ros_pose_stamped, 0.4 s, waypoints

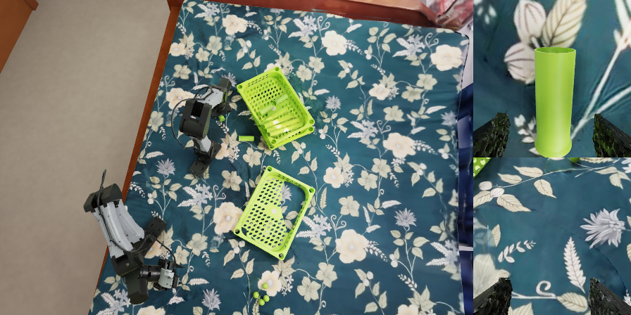R 229 -244 153, 70 32 -64, 42 -91 2, 55. L -74 469 39, -9 6 -99, 57 82 0, 60. Camera 334 4 1265, -16 24 -96, 84 55 0
right_pose: {position: {x: 0.2287, y: -0.2444, z: 0.1532}, orientation: {x: -0.883, y: -0.198, z: -0.417, w: 0.085}}
right_gripper: {position: 0.0549}
left_pose: {position: {x: -0.0740, y: 0.4686, z: 0.0388}, orientation: {x: -0.299, y: -0.953, z: -0.015, w: 0.051}}
left_gripper: {position: 0.0605}

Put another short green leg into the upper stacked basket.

right_pose: {position: {x: 0.2284, y: -0.2442, z: 0.1531}, orientation: {x: -0.883, y: -0.199, z: -0.416, w: 0.085}}
right_gripper: {position: 0.0554}
left_pose: {position: {x: -0.0776, y: 0.4730, z: 0.0166}, orientation: {x: -0.295, y: -0.953, z: -0.018, w: 0.060}}
left_gripper: {position: 0.0616}
